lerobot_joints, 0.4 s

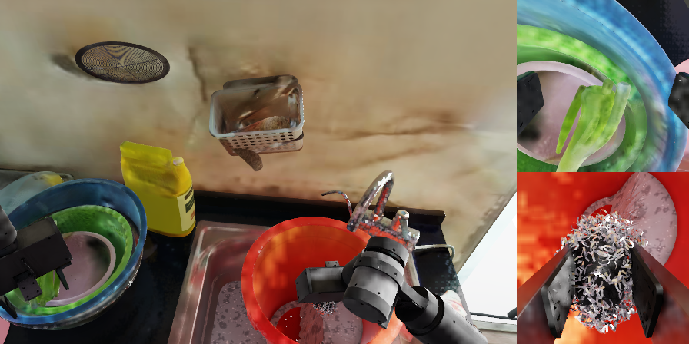R joints 155 -99 38 84 41 -111 -124, 443 -137 282, 28 13 -95, 19 -98 -7, 31. L joints -152 -43 149 -114 -76 107 76, 365 416 329, 0 2 -100, -69 72 1, 86. Camera 27 -4 1014, 73 3 -68, 8 -100 4
{"right_j1.pos": 155.4, "right_j2.pos": -98.6, "right_j3.pos": 37.5, "right_j4.pos": 84.1, "right_j5.pos": 41.1, "right_j6.pos": -111.1, "right_j7.pos": -123.9, "right_grip.pos": 36, "left_j1.pos": -152.2, "left_j2.pos": -43.1, "left_j3.pos": 149.4, "left_j4.pos": -114.4, "left_j5.pos": -75.9, "left_j6.pos": 106.7, "left_j7.pos": 75.6, "left_grip.pos": 100}

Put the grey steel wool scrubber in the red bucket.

{"right_j1.pos": 150.4, "right_j2.pos": -98.1, "right_j3.pos": 32.3, "right_j4.pos": 72.4, "right_j5.pos": 38.0, "right_j6.pos": -98.3, "right_j7.pos": -129.6, "right_grip.pos": 29, "left_j1.pos": -152.2, "left_j2.pos": -43.1, "left_j3.pos": 149.4, "left_j4.pos": -114.4, "left_j5.pos": -75.9, "left_j6.pos": 106.7, "left_j7.pos": 75.6, "left_grip.pos": 100}
